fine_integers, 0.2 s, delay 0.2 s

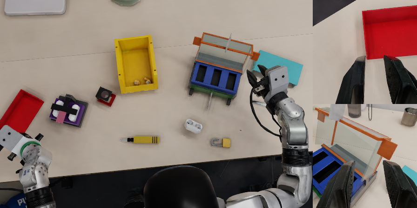R 354 -302 139, 93 20 -31, 22 -98 2, 33. L 298 417 50, 52 57 -64, 72 -69 -3, 21. Camera 92 33 930, 26 -5 -96, -18 -98 0
35426,-30170,13885,-24394,-2854,-17641,3342,29835,41654,4964,-23669,-9816,-10815,2099

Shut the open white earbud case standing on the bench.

35281,-28058,13283,-23793,-4130,-16942,3400,28884,34863,5837,-25375,-7447,-11748,2138
